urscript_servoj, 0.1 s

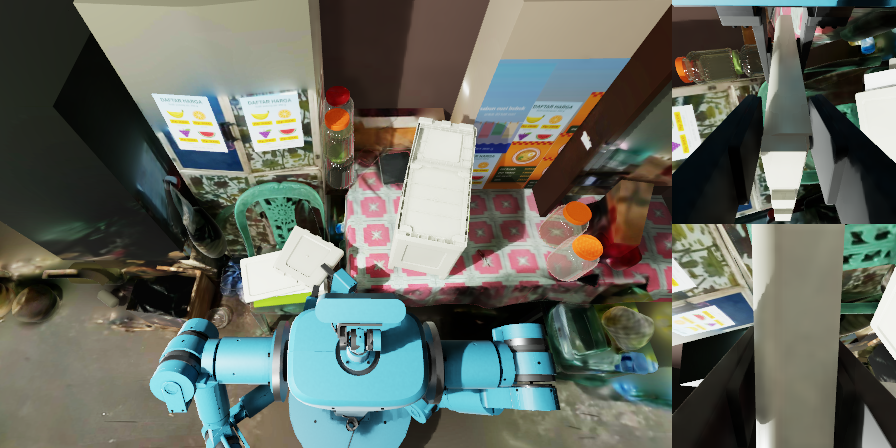R joints 95 -114 51 51 3 15 -94, 429 110 117, 72 69 -7, -21 13 -97, 24. L joints -53 -92 142 -98 116 43 0, 330 137 142, 96 -14 -23, -21 13 -97, 24. Camera -147 24 1524, 49 3 -87, 2 -100 -2
servoj([1.6661, -1.9977, 0.8878, 0.8816, 0.0601, 0.2666, -1.6479]) # right
rq_move(170) # right
servoj([-0.9226, -1.6100, 2.4786, -1.7124, 2.0179, 0.7470, -0.0060]) # left
rq_move(171) # left

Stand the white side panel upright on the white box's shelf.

servoj([1.7081, -2.0000, 0.8761, 0.8462, 0.1265, 0.2365, -1.5524]) # right
rq_move(255) # right
servoj([-0.8745, -1.7257, 2.4398, -1.8258, 1.7586, 0.6575, 0.4103]) # left
rq_move(255) # left
